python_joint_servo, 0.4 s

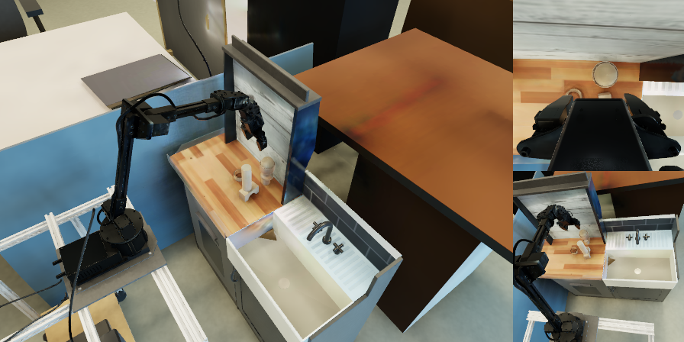R joints 10 23 -7 -4 58 7, 418 62 278, 28 -2 -96, 7 -100 5, 56. Camera 11 -582 963, 37 58 -73, 85 -53 0
arm.servo_j([0.173, 0.406, -0.130, -0.071, 1.009, 0.130])
arm.gripper.move(0.056)

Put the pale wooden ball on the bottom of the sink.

arm.servo_j([0.111, 0.598, -0.212, -0.009, 0.938, 0.079])
